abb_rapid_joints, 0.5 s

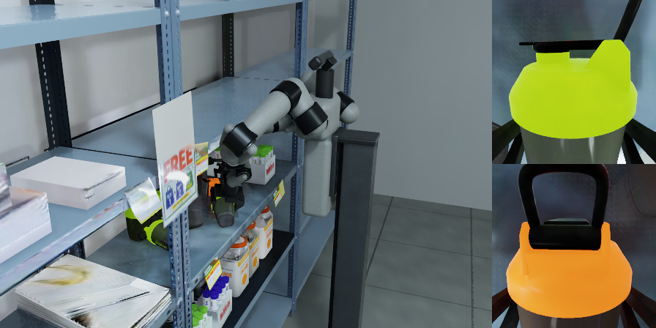R joints -30 43 -48 -113 66 63 16, 405 -68 46, 21 32 -92, 65 -75 -11, 77. L joints -51 58 -86 -125 51 44 18, 312 108 46, 33 -20 -92, -84 -51 -19, 75. Camera -406 1679 850, 35 -87 -34, -93 -37 0
T_ROB_R: MoveAbsJ [-30.2,42.6,-48.5,-112.9,66.0,62.6,16.2], vmax, fine, tool0;
T_ROB_R: g_MoveTo 76.9;
T_ROB_L: MoveAbsJ [-51.0,58.3,-86.3,-124.6,50.7,44.2,18.4], vmax, fine, tool0;
T_ROB_L: g_MoveTo 75.0;

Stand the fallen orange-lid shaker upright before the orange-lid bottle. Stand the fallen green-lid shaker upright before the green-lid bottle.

T_ROB_R: MoveAbsJ [-19.4,60.6,-47.6,-132.8,57.8,37.1,18.8], vmax, fine, tool0;
T_ROB_R: g_MoveTo 55.8;
T_ROB_L: MoveAbsJ [-47.5,71.1,-88.0,-130.3,40.7,18.4,16.6], vmax, fine, tool0;
T_ROB_L: g_MoveTo 55.5;
